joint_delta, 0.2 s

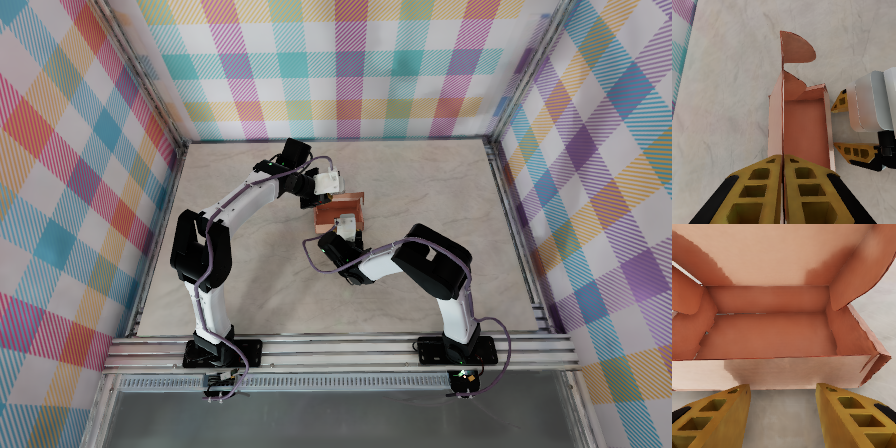R joints 54 115 51 20 42 32, 347 -19 31, 85 4 -52, 5 -100 1, 45. L joints -27 110 90 -37 25 58, 401 24 157, 24 -60 -76, -96 -5 -27, 1. Camera -162 0 963, 50 0 -86, -1 -100 -1

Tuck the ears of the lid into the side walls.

R523441429496509521495 L500500500500500500499
